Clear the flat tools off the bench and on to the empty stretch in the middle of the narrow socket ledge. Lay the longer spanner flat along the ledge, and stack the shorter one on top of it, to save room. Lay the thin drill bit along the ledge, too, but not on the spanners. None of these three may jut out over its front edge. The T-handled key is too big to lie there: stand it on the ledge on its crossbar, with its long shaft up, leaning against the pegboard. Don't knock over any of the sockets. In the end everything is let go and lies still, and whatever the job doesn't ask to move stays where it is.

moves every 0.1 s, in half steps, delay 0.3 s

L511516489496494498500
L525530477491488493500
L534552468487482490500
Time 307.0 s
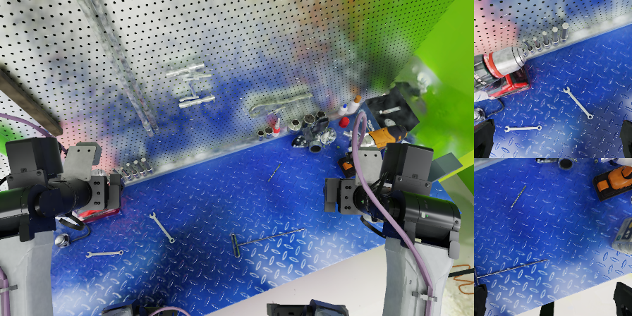C564 R563649303498590544600502500090 L428649305499588547600499502090

L534558464487474490500
L532562464487470490500
L527564473489466491460
L522568480489464491460
L520570484489464491467
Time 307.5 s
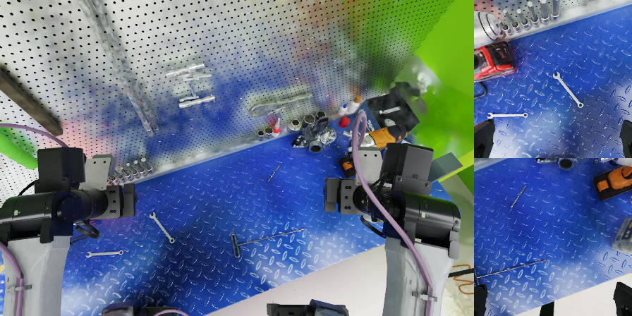C564 R563649303498590544600502500090 L434659300502593538600495508090

L517572490489464493488
L515574494491464493493
L513574495491464493500
L510578499489464495500
L510582503487466494500
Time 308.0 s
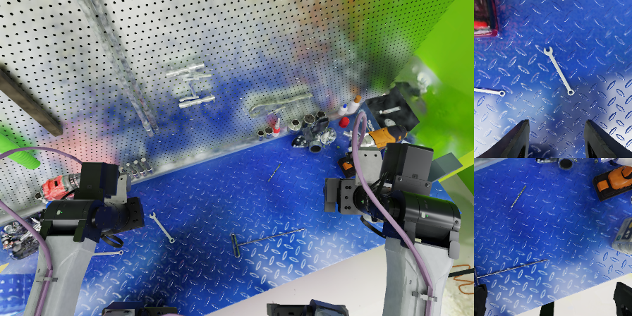C564 R563649303498590544600502500090 L440675295501597526596492526039

L509584505486466496500
L507586507486466496500
L507584509486466498500
L505580509488468499500
L503556508492474499500
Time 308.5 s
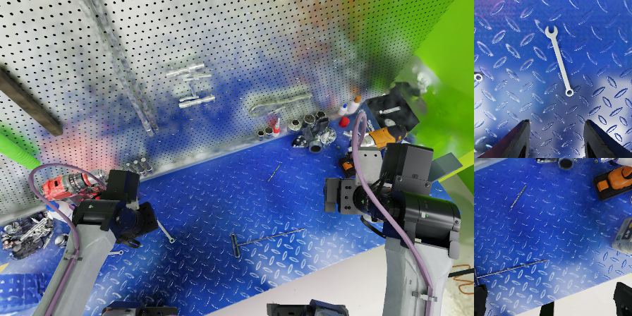C564 R563649303498590544600502500090 L443695293501599513588493547038

L499546506494478499500
L499540506494482499500
L500542500492484501500
L500540496490484501500
L500532496492486501500
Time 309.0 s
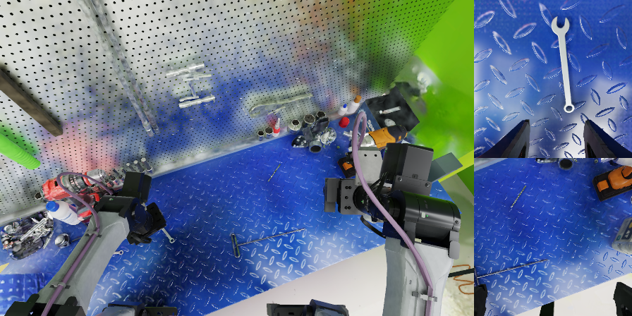C564 R563649303498590544600502500090 L443707294500600507580495559038

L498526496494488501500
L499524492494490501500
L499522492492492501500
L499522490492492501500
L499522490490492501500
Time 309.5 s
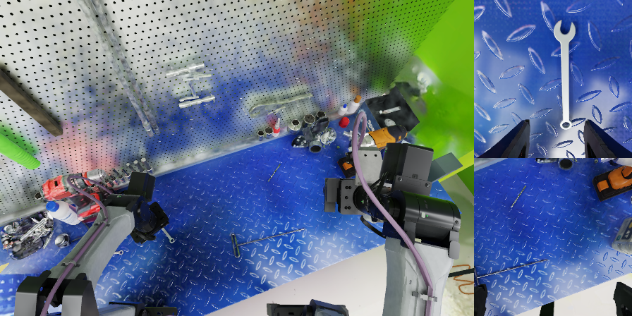C564 R563649303498590544600502500090 L443713295500600505576497565038

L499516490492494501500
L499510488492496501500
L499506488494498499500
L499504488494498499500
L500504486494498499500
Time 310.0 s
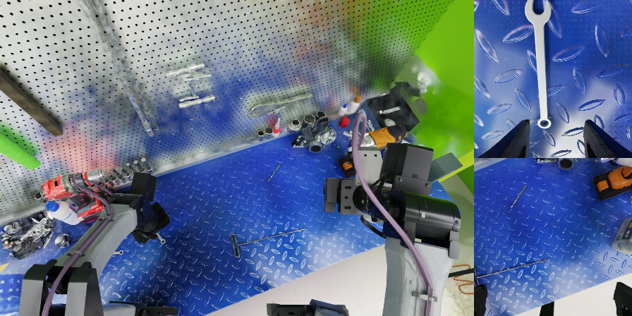C564 R563649303498590544600502500090 L443716296500600503574498568038

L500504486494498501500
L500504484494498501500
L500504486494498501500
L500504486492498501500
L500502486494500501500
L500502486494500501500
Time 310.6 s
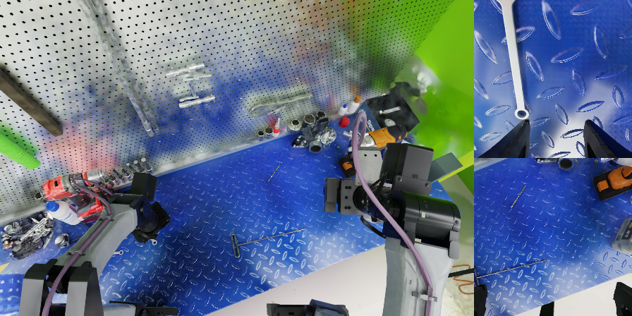C564 R563649303498590544600502500090 L443716296500600504573497568038

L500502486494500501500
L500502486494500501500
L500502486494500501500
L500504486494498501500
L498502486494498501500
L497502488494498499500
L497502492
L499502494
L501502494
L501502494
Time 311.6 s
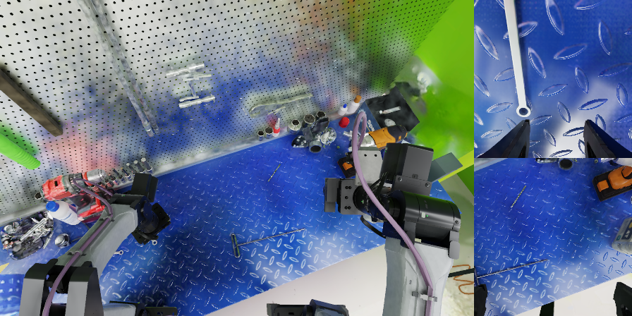C564 R563649303498590544600502500090 L443716295500600502573498568038

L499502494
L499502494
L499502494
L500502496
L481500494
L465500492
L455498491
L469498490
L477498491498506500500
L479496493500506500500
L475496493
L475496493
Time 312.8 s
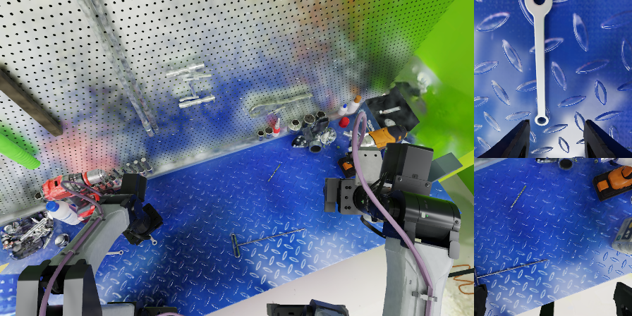C564 R563649303498590544600502500090 L438716294500600501572499570038

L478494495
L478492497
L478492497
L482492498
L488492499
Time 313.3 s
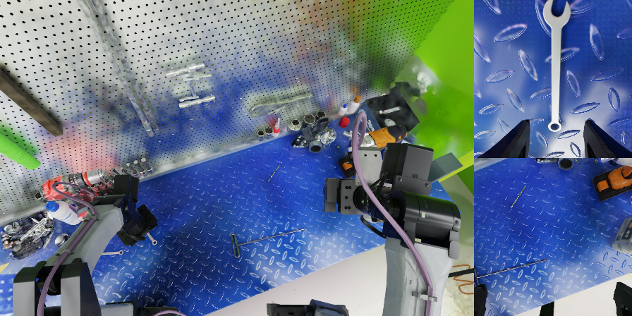C564 R563649303498590544600502500090 L434717293500600500572500569038

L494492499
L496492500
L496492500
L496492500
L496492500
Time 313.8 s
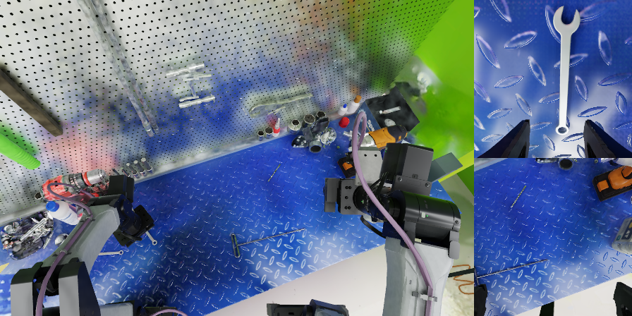C564 R563649303498590544600502500090 L432717293500600500573500569038

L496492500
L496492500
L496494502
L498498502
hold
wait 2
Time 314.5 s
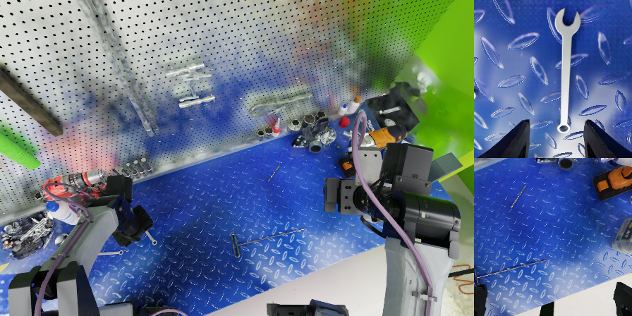C564 R563649303498590544600502500090 L431716293500600501573499568038

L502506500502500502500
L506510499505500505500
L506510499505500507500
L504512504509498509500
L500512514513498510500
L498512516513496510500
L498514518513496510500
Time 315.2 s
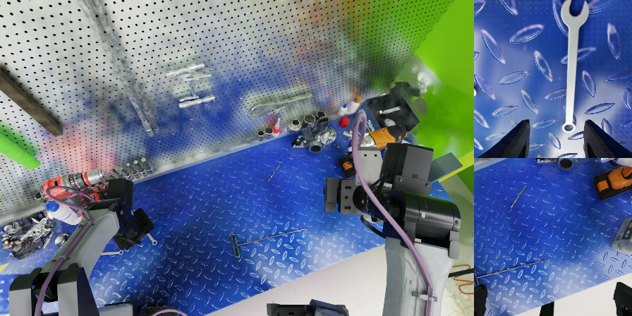C564 R563649303498590544600502500090 L432717291499600501574500568038

L497514522515496512500
L498512520513498512500
L498512520511498509500
L495512522509498505500
L496514520507496505500
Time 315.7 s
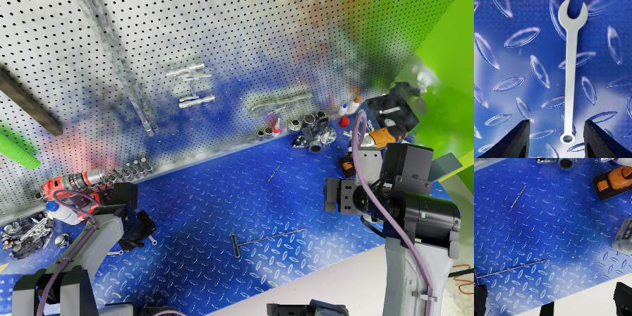C564 R563649303498590544600502500090 L432720291495600505574500568038

L498518516505496505500
L499522512
L499524510
L499524510
L499524512
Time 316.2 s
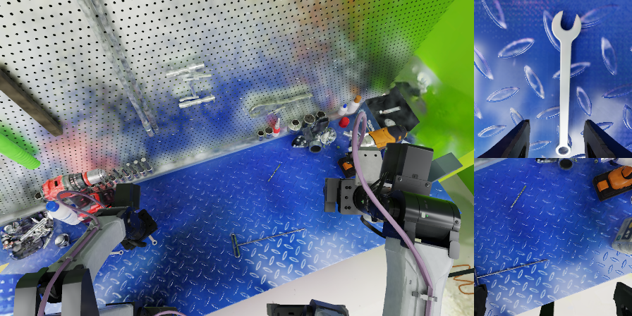C564 R563649303498590544600502500090 L432722293493599509573499568038

L499522510
L499524510
L499524508
L499524508
L499526508
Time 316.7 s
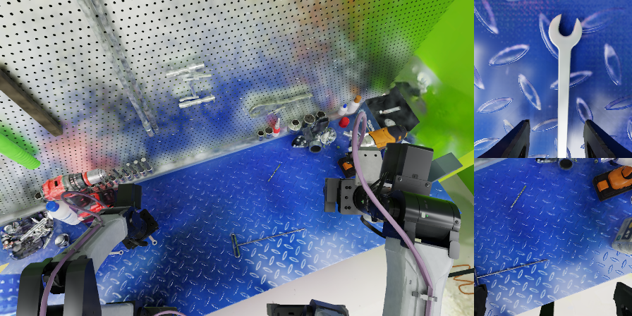C564 R563649303498590544600502500090 L432724294493599509573499568038

L500500500500500500500
hold
L502498500
L504498504
L504498502502500500462
L504498502502500500462
L504498504502500500484
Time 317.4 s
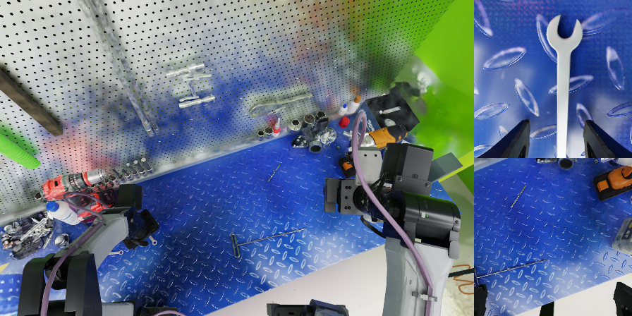C564 R563649303498590544600502500090 L432725294493599509573499568038

L504500504502500500491
L504500504502500500491
L504500504502500500491
L504500504
L504500504
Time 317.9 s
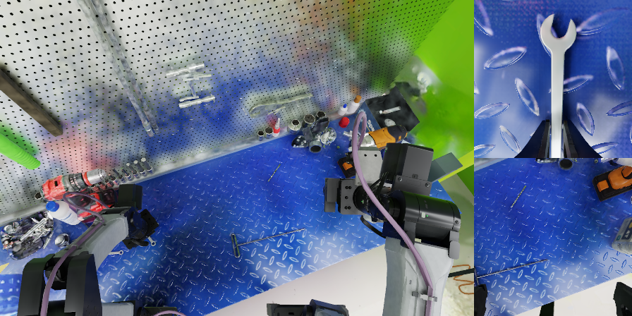C564 R563649303498590544600502500090 L432725294493599509573499568009

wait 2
L500486502502506500491
L502474502502510502491
L504464504506526503491
L505460507507540505491
L509458509509552509491
L513460510509556509491
L515464510509558511491
L515468512509558513491
L516472516508558515492
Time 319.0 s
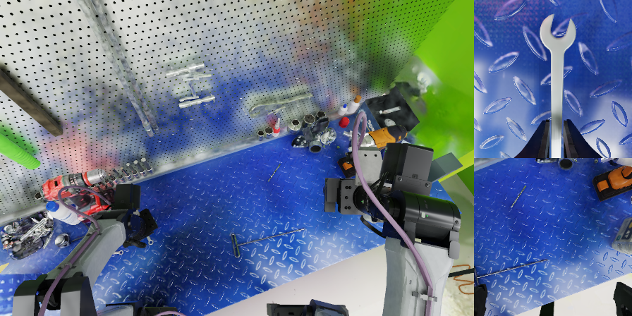C564 R563649303498590544600502500090 L433718296493598517585497552009

L518474518508558517492
L518476522508558519492
L517476526510558519492
L516476534512556521492
L517474540516556522492
